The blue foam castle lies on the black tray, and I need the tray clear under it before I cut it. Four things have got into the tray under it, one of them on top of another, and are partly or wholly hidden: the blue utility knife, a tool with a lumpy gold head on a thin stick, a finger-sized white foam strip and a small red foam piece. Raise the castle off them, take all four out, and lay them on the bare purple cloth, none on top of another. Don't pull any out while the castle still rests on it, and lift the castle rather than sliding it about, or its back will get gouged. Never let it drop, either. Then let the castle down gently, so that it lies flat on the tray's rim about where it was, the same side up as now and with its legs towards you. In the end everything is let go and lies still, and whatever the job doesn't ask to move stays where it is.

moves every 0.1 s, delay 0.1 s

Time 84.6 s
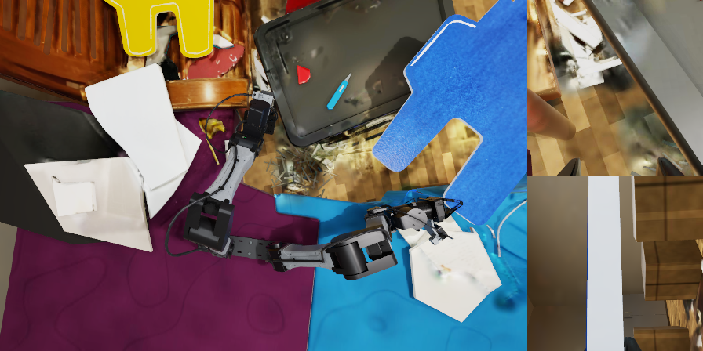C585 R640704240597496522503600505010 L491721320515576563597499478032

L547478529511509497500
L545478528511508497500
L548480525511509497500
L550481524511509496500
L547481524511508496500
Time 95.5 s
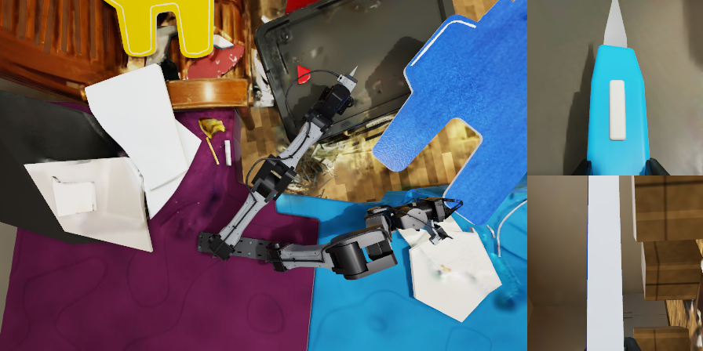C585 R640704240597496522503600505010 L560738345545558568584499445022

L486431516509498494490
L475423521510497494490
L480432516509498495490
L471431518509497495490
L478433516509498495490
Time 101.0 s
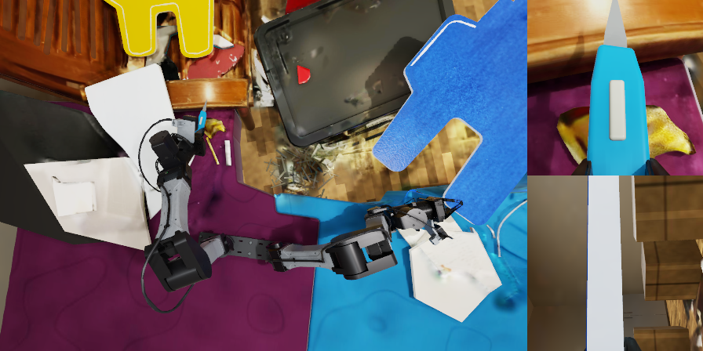C585 R640704240597496522503600505010 L432713299516565574598497482022

L489483473510498503490
L490485470510498503490
L492486474509499503490
L492486474509498503490
L494488472509499503490
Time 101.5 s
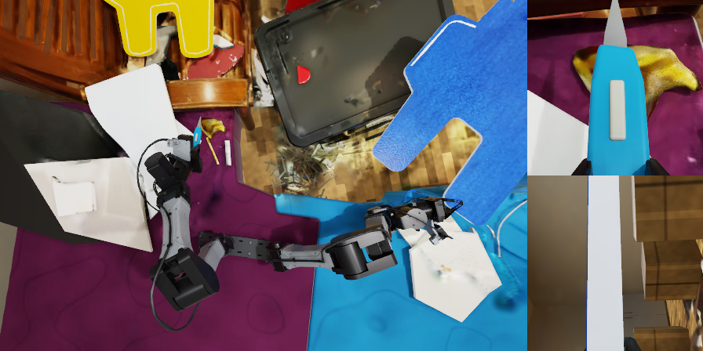C585 R640704240597496522503600505010 L428716287512564576599497487022

L496489476508499503490
L496492474508498503490
L498495472508499503490
L499501465508497502490
L499502465509497503490
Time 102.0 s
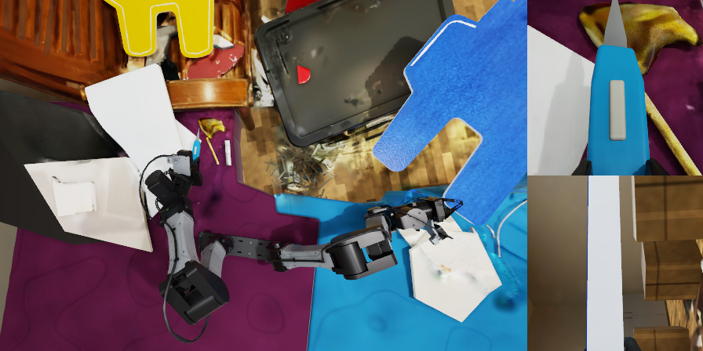C585 R640704240597496522503600505010 L427720275509564576600496492022

L502506469509498504490
L502510473508498504490
L501503485508500505490
L499503493507500505490
L498502499508501506490
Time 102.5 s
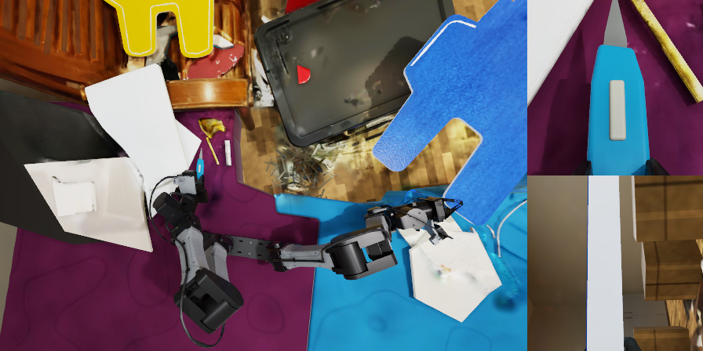C585 R640704240597496522503600505010 L429729261506564577600494497022

L497507499506500506490
L497503500506500505490
L495498503506500506490
L493496505506500507490
L494500504505500506490
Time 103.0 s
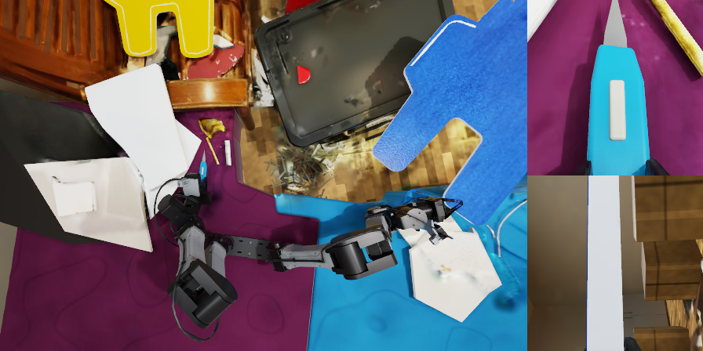C585 R640704240597496522503600505010 L429734260506564576600494497022

L495501502504500505490
L494497503505500505490
L494496503505500506490
L496498501504500505490
L497501500503499505490
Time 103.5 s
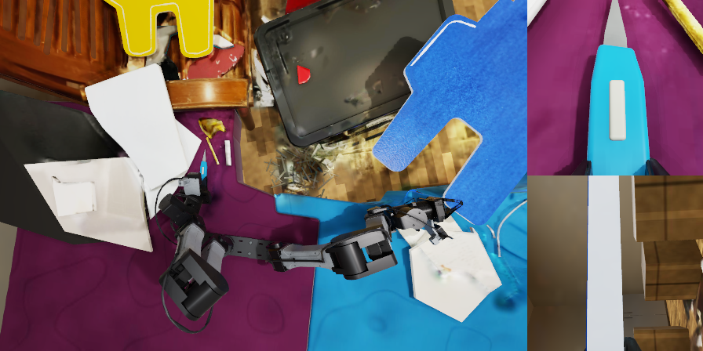C585 R640704240597496522503600505010 L429737261506564577600495496022

L498502499502499504490
L498502497501499503490
L498501496500498503490
L499501495500498502490
L499501495499498502490
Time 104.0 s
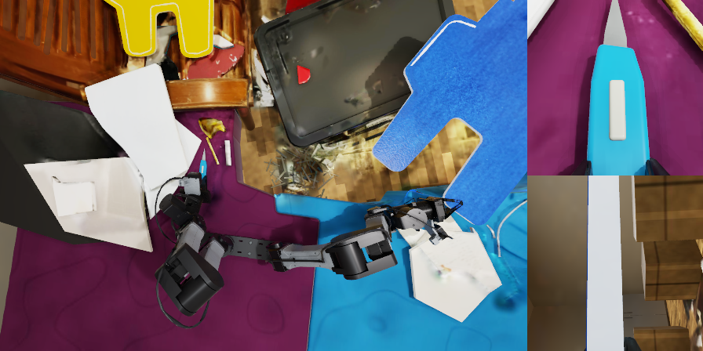C585 R640704240597496522503600505010 L429737262506562578600497495022

L499501495
L499501495
L499501495
L499501495
L499501495
L499501496
L499501497
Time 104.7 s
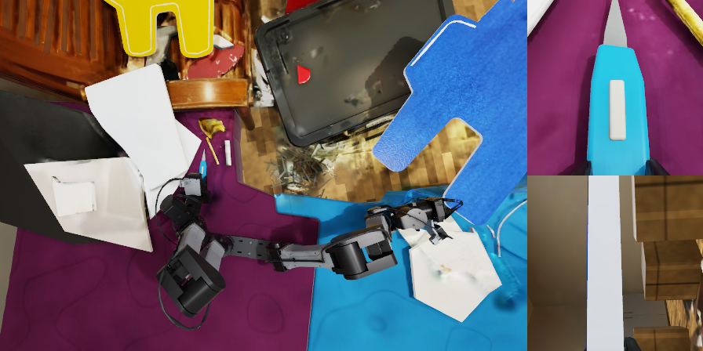C585 R640704240597496522503600505010 L428737261504562578600499496022

L499501498
hold
hold
L501501499500500500521
L501501499500500500521
L501500500500500500518
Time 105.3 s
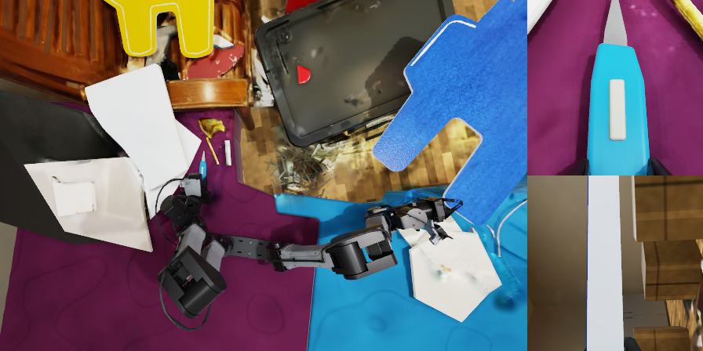C585 R640704240597496522503600505010 L428737260503562578600499496033

hold
hold
hold
L498496501
L497492502
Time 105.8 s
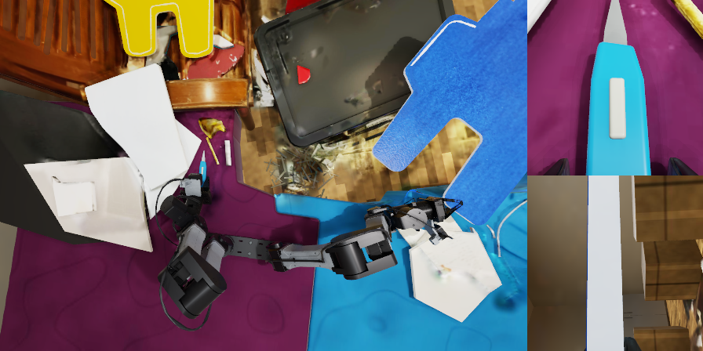C585 R640704240597496522503600505010 L428737260503563578600500497042

L497484503
L496475506
L495466509
L496462509
L499460511
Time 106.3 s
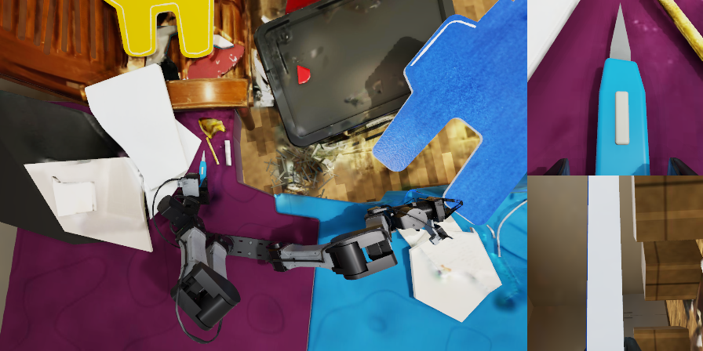C585 R640704240597496522503600505010 L428732260502564577600500498042

L500459514499502498500
L500462524498502498500
L499465531498502498500
L499473538498501498500
L497477542498500499500
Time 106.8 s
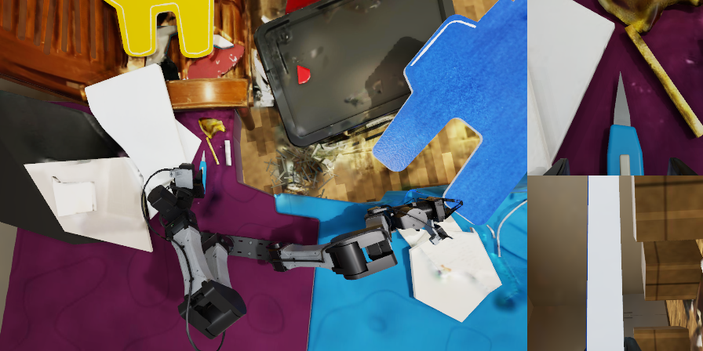C585 R640704240597496522503600505010 L428718269505567574600500494042

L496481535
L497480538503498501500
L498480542503498501500
L499480542504499501500
L499477546506499502500
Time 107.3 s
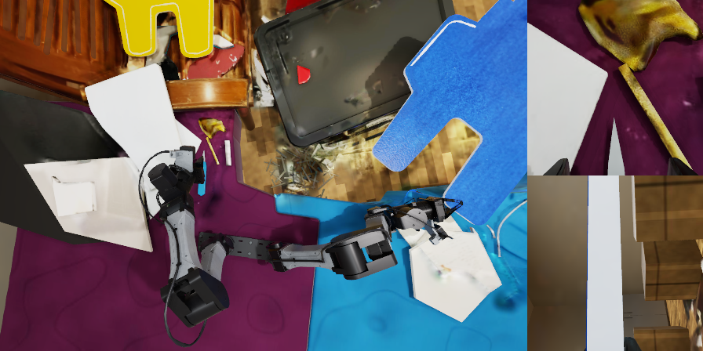C585 R640704240597496522503600505010 L429717279506571570600499493042

L502477549507499502500
L503477548507499502500
L505477550508499502500
L507477552508498502500
L509479551508499502500
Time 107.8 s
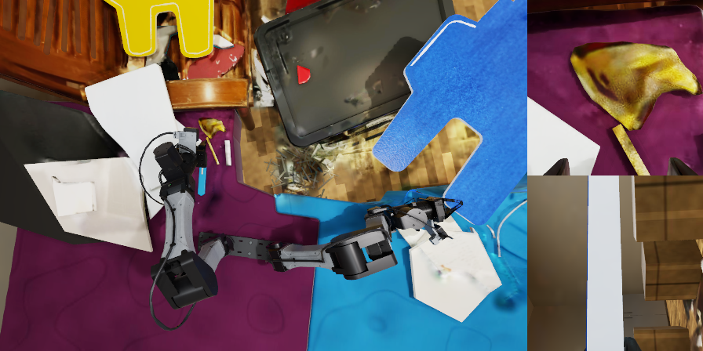C585 R640704240597496522503600505010 L432715292505573568600501492042

L512480552508499501500
L513481551509498501500
L515481551509498501500
L519482551509498500500
L521483551510498500500
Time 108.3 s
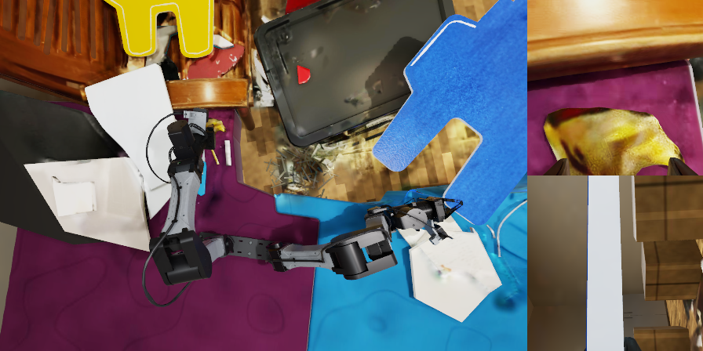C585 R640704240597496522503600505010 L440714308504573568599504491042

L522483551510498500500
L526485550510498499500
L527485549510498499500
L530486549510498499500
L520485539510498498500
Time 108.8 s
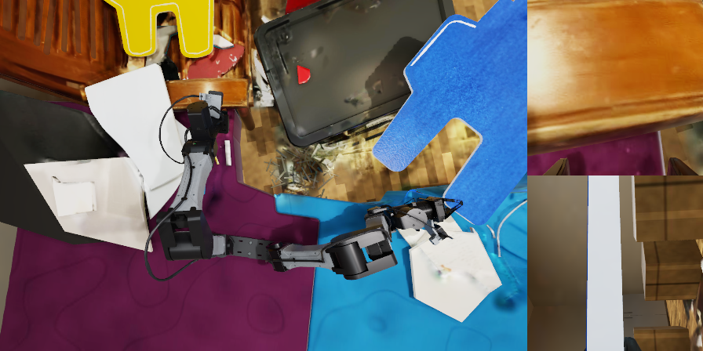C585 R640704240597496522503600505010 L451715321504572570599505490042

L522487537510498498500
L526488537510498498500
L532489543510498498500
L529488537510499497500
L530489535510499497500
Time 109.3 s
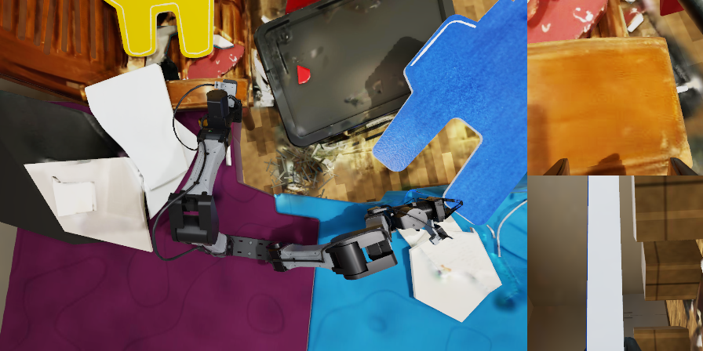C585 R640704240597496522503600505010 L461716329503570571599506490042

L531490534510498497500
L536491538511498497500
L532490532510499497500
L533491530510499496500
L534491530510498496500
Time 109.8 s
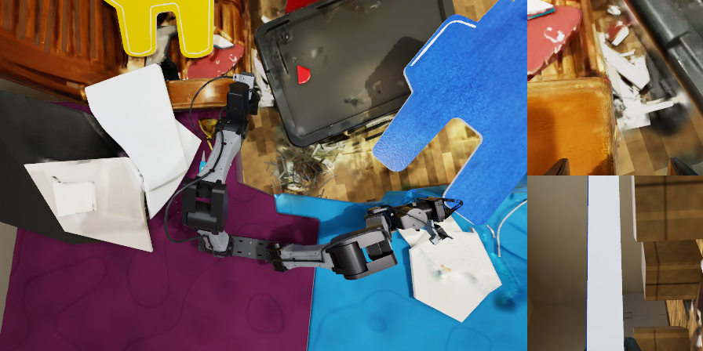C585 R640704240597496522503600505010 L474718336504569573599507489042

L540493533511498495500
L534493528510499496500
L536495525510499495500
L537494525510498495500
L542495527511498495500
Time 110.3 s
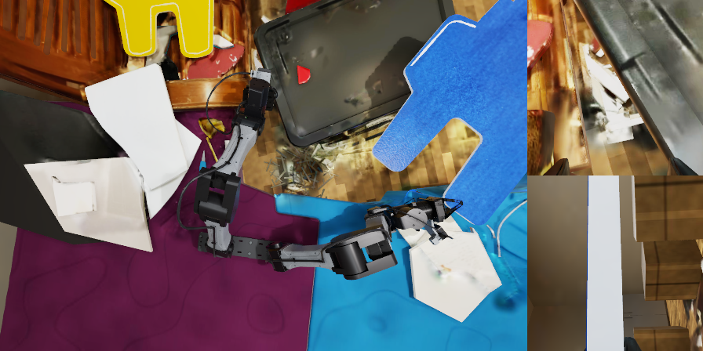C585 R640704240597496522503600505010 L486721342504566575599506489042

L536494524510498495500
L538496521509499495500
L538497521509498494500
L543499522510498494500
L535499518509498494500
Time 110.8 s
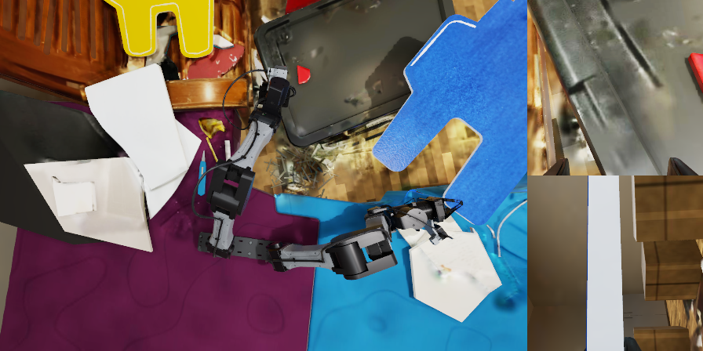C585 R640704240597496522503600505010 L499724346505563577599506489042

L537501516509499494500
L538502517509499494500
L541502520510498493500
L532500517509499494500
L526503516508499494500
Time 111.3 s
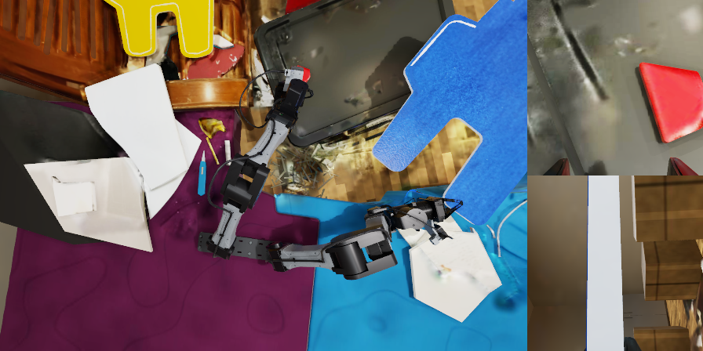C585 R640704240597496522503600505010 L514730348506561579599505488042

L520503518507498494500
L519504522508498494500
L517505520507498494500
L514502515506499495500
L513499514506499495500
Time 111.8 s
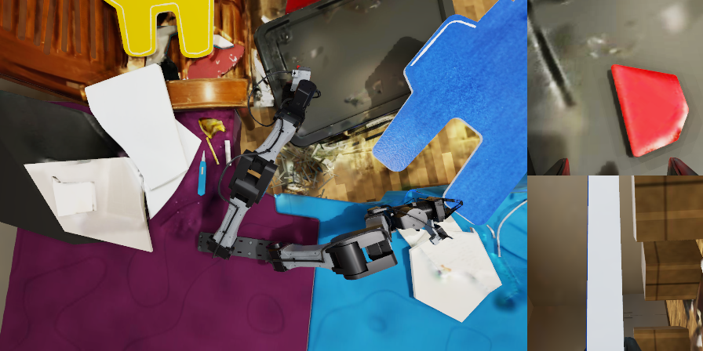C585 R640704240597496522503600505010 L518735351506560580599504490042

L513497514506500495500
L512499514506500495500
L511502513506500495500
L511504513505500496500
L511503514506500495500
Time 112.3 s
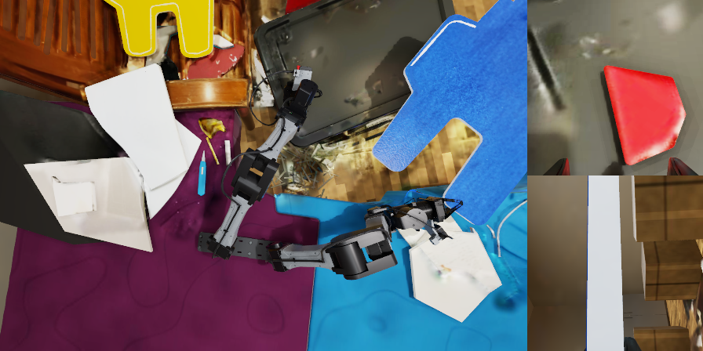C585 R640704240597496522503600505010 L519737352506559580599504490042

L511499513506500495500
L510496511506500495500
L510493511506500495500
L510492511506500495500
L509493511506500495500
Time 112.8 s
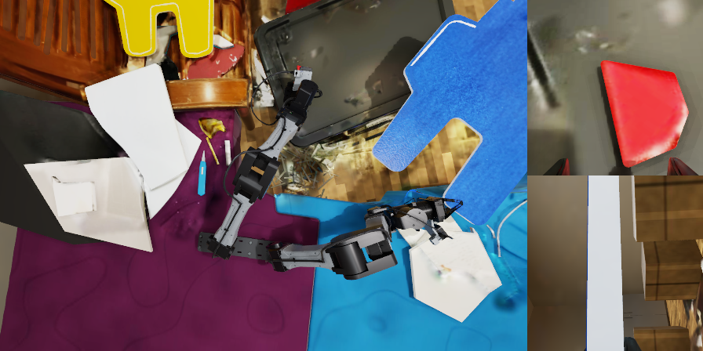C585 R640704240597496522503600505010 L520739353506559580599504490042

L509494510506500495500
L509495509506500496500
L509495509506500496500
L509495510506500496500
L509495509505500495500
L509495509505500495500
L509495509505500495500
L509495509505500496500
L509495509505500496500
L508495508505500496500
L507495507505500496500
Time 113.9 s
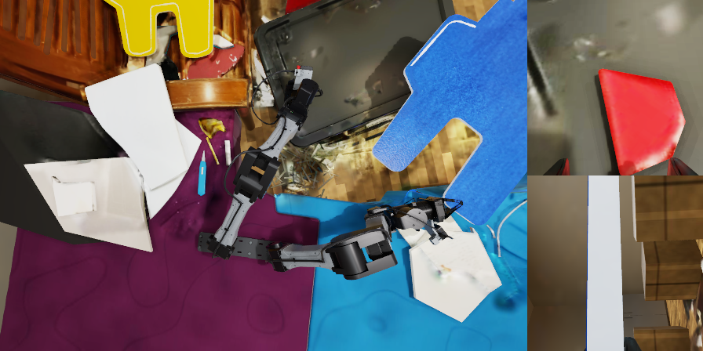C585 R640704240597496522503600505010 L520739354506558581599503490042

L507495507505500496500
L506496506504500497500
L506497506504500497500
L506497506504500497500
L506497506504500497500
L506498505503500497500
L506498505503500497500
L506498505503500497500
L506498505503500497500
L506498505503500497500
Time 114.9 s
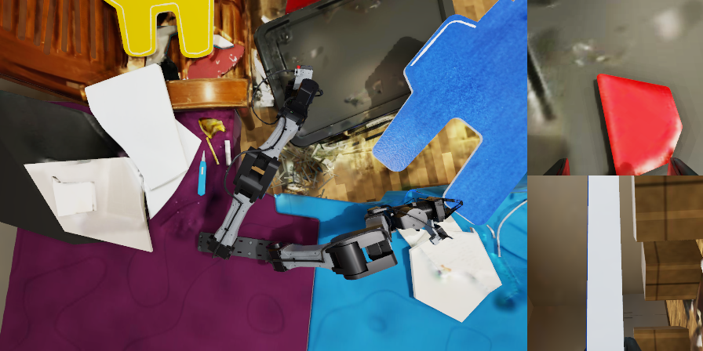C585 R640704240597496522503600505010 L521738354507557582600502490042

L505497505503500498500
L504497504503500498500
L502496503
L501496502
L501497502
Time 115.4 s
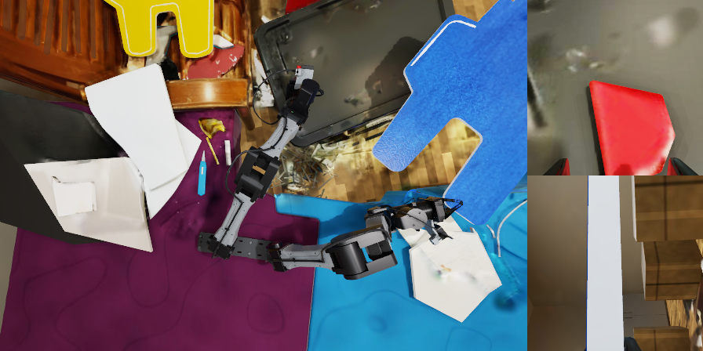C585 R640704240597496522503600505010 L522738355508556583600501491042

L500498501
hold
hold
L502502504501500500533
L503505507501500500533
L506511514502499500517
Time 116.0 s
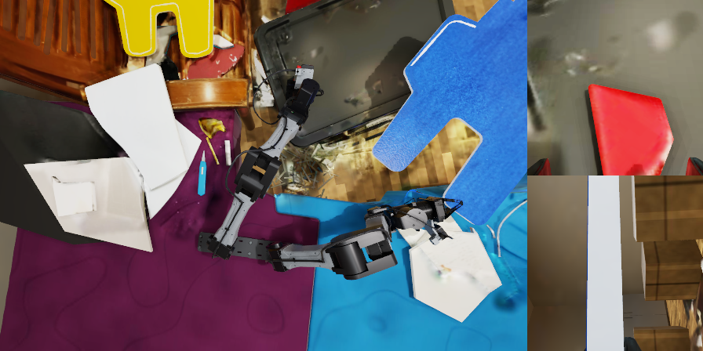C585 R640704240597496522503600505010 L522738356508555583600500491065

L507517518502498500500
L507521518
L504523512500498502500
L502520507498498502500
L500518503498499502500
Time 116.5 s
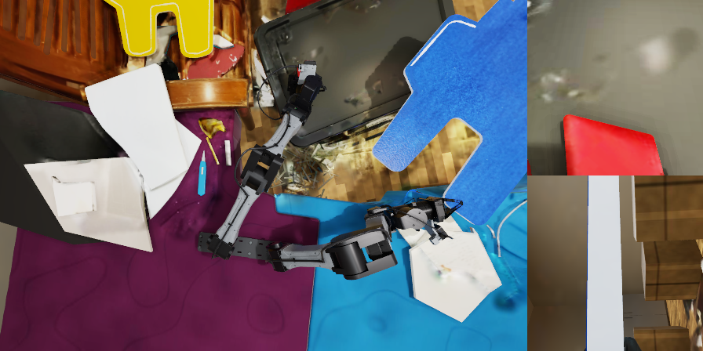C585 R640704240597496522503600505010 L526744364507550586600499492074

L499515501
L498514500
L498511500
L498511500
L498511499
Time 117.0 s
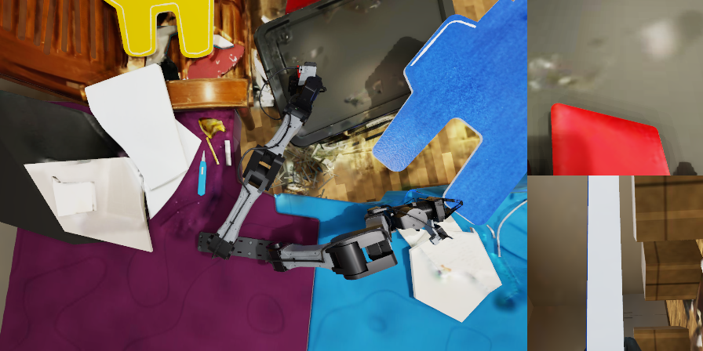C585 R640704240597496522503600505010 L526748364507551586600499493074

L498511499
L498511500
L499508500
L498508499
L498508498
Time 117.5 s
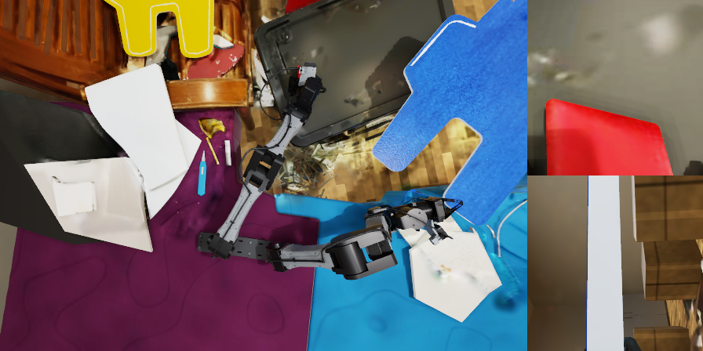C585 R640704240597496522503600505010 L526750365507550586600499493074

L497508498
L497508498
L497508497
L497508498
L497508497
L498508497
L497508497
L497508497
L497508497
L497508497
L497508497
L498508497
L498508497
L497508497
L497508498
L497508498
L498508498
L498508498
L498508498
L498508497
L497508498
L498508498
L497508498498499502460
L498508498498499502460
L499507497498500501460
L499507497498500501460
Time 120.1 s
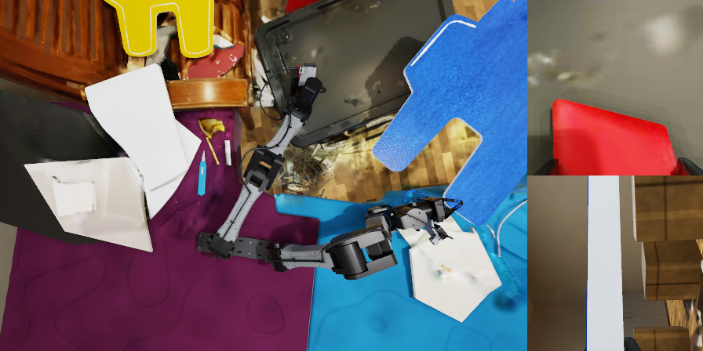C585 R640704240597496522503600505010 L526750365506550586600500493049

L499507497498500501460
L499507497498500501460
L499508497
L499507497
L500496499499500500490
L501485502501500499490
L502471504503500498490
L504456506505500497490
L505442508507500496490
L505442508507500496490
L504428509509500495490
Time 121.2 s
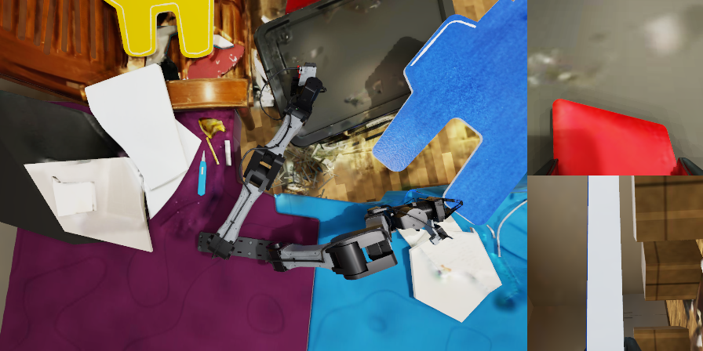C585 R640704240597496522503600505010 L526749365506550586600500494049

L504418509510499494490
L503426507509499494490
L502423507509499494490
L501438504507499495490
L496440499506497495490
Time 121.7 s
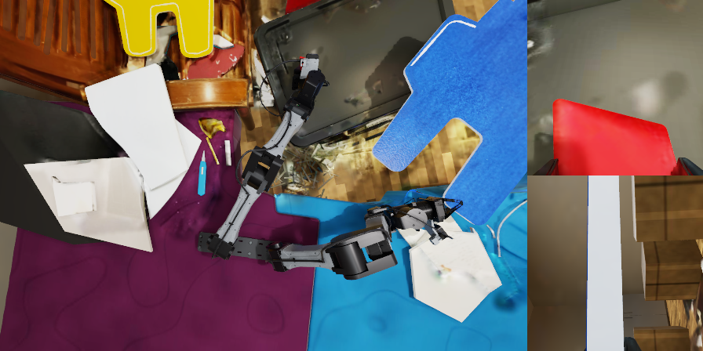C585 R640704240597496522503600505010 L527734367507544589600496494049

L490438494504495495490
L486437490503494495490
L484434488504493495490
L481437486503492495490
L479444484502492495490
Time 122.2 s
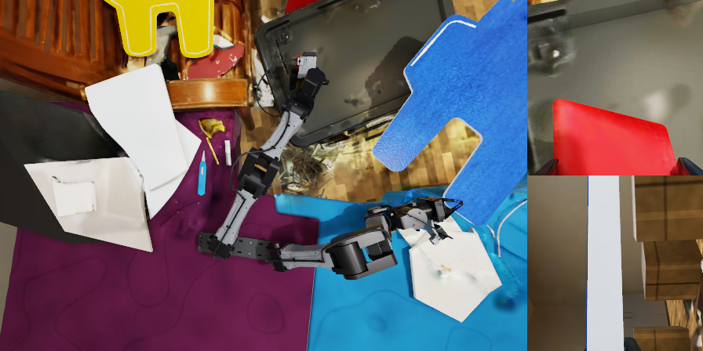C585 R640704240597496522503600505010 L523725362502547588600495500049

L478451482501492496490
L477455480501492496490
L476455478501491496490
L475455477502491496490
L474454475502491496490
